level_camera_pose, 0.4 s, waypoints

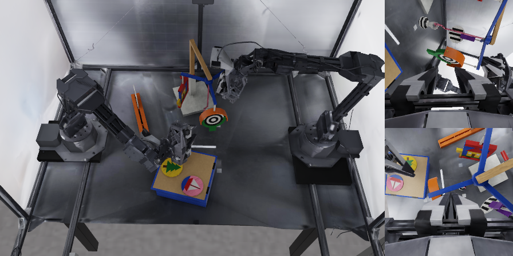R 87 908 779, -52 85 7, 12 -1 99, 0. L 5 989 672, 57 31 76, 1 -93 37, 33. Camera 1206, 0 82 57, 100 0 0
R522727445448585507512499599000 L501747418557531576501407537033

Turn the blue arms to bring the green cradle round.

R518727443448585507511499599000 L501747418557531576501407537032
